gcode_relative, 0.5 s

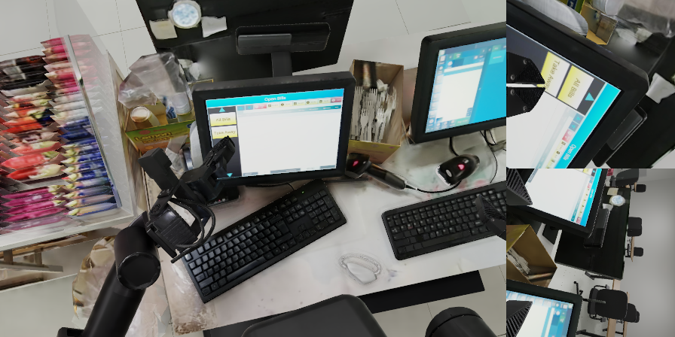R 269 -447 395, 90 35 -28, 37 -93 3, 103. L 488 28 269, 71 -55 -45, -16 -74 65, 3. Camera 177 39 1145, 26 -6 -96, -22 -97 0

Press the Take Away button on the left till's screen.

T2 G91 G1 X5.6 Y0.2 Z-4.6 A0.1 B0.1 C0.0 S0.0
